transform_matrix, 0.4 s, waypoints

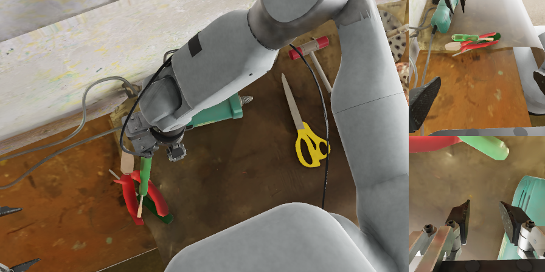R 337 4 81, -5 2 -100, 100 0 -5, 37. L 266 321 191, 0 -78 -63, -100 0 0, 100. Camera 96 29 1292, 19 -8 -98, -39 -92 0
right matrix: -0.002 0.999 -0.054 0.337 1.000 0.003 0.023 0.004 0.023 -0.054 -0.998 0.081; gripper: 0.037
left matrix: -0.001 -1.000 -0.001 0.266 -0.628 0.001 -0.779 0.321 0.779 0.000 -0.628 0.191; gripper: 0.100

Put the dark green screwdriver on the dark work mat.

right matrix: -0.435 0.899 -0.057 0.346 0.899 0.437 0.027 0.042 0.049 -0.039 -0.998 0.081; gripper: 0.038
left matrix: 0.001 -1.000 -0.002 0.266 -0.628 0.001 -0.778 0.321 0.778 0.002 -0.628 0.191
